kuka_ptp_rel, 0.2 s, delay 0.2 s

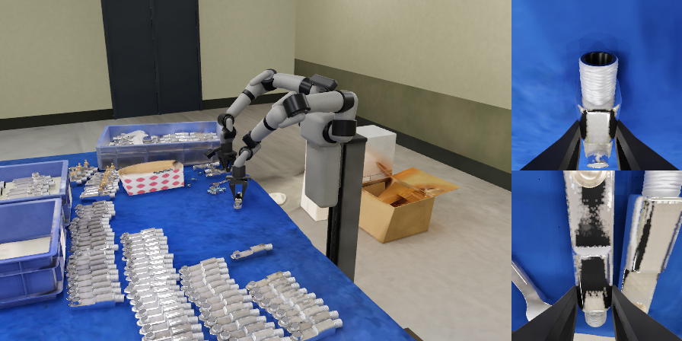R joints -96 56 -113 -88 113 50 6, 328 -322 29, 0 -1 -100, 15 -99 1, 28. L joints -97 14 -103 -99 27 48 -48, 380 26 24, 9 22 -97, -93 38 0, 28. Camera 908 1703 787, -32 -88 -34, -94 34 0

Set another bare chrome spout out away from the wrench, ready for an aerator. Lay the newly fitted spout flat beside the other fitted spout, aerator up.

R: PTP_REL {A1 -4.38, A2 -0.17, A3 1.50, A4 -2.07, A5 0.31, A6 4.82, A7 -0.47}
R: GRIP(0.0)
L: PTP_REL {A1 -4.58, A2 4.14, A3 -0.80, A4 -2.19, A5 -1.36, A6 -5.12, A7 -3.01}
L: GRIP(0.0)
